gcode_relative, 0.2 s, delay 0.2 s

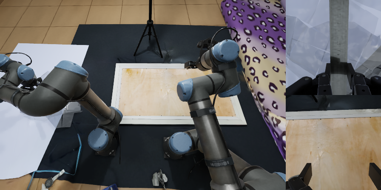R 369 -303 424, 47 0 -88, 0 -100 0, 88. L 326 727 188, 0 0 -100, 64 -77 0, 27. Camera -137 -40 1051, 46 3 -89, 4 -100 -1

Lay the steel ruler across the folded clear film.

T1 G91 G1 X0.0 Y0.0 Z0.0 A0.0 B0.0 C0.0 S87.6
T2 G91 G1 X0.1 Y0.7 Z-11.4 A0.0 B0.0 C0.0 S0.0
